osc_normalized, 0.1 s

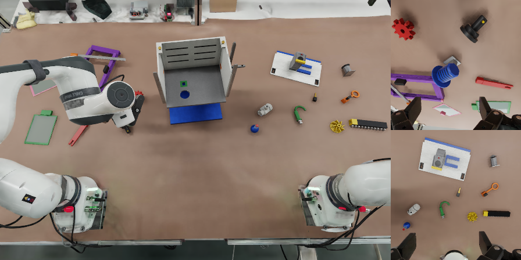R 521 -559 486, -13 -1 -99, -5 -100 2, 86. L 332 389 193, 31 52 -80, -94 29 -18, 81. Camera -51 23 935, 35 0 -94, 0 -100 -1

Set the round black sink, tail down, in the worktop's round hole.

[0.000, 0.000, 0.000, 0.000, 0.000, 0.000, -1.00, -0.033, -0.026, -0.077, 0.033, 0.013, -0.110, -0.86]
